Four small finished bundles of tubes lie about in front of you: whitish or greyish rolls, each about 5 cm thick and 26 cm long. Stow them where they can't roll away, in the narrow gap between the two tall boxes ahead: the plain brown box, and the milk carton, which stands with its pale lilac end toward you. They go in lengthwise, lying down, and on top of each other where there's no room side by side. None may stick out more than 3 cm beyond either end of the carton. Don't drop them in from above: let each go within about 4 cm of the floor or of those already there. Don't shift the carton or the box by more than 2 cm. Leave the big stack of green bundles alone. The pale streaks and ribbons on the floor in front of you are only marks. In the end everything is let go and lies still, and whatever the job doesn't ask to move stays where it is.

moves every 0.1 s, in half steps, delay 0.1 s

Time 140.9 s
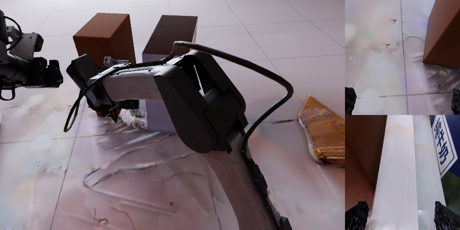C542 R465612401514558580599498484065 L413589387501571571600499500090

R497468481
R495426464
R494386449
R495380429499502504500
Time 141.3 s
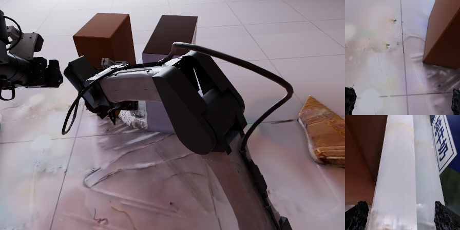C542 R464612399515559579599494485065 L413588387501571571600499500090

R503388414498504508500
R516410401494506509500
R522424402492506508500
R524434413492508508500
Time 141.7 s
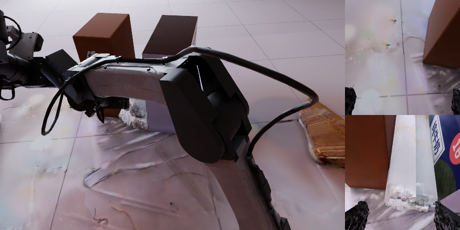C542 R461602387514561578599494487065 L413588387501571571600499500090

R525438426492508508500
R524440436494508509500
R524440446496508509500
R522440460498506510500
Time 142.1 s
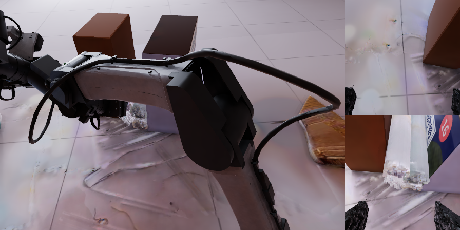C542 R461600377515564575599493487065 L413588387501571571600499500090

R519438466500506510500
R518440469500506510500
R516440469500506510500
R516440467500504510500
